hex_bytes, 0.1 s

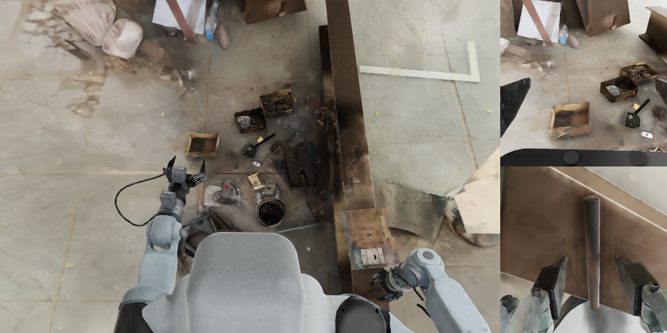R 399 1297 157, -18 98 -10, 49 0 -87, 43. L -223 1143 584, 15 25 96, 99 0 -16, 101. Camera 1315, -1 90 43, 100 1 0

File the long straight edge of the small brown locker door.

8017FF81480080080093C800800800800800800000
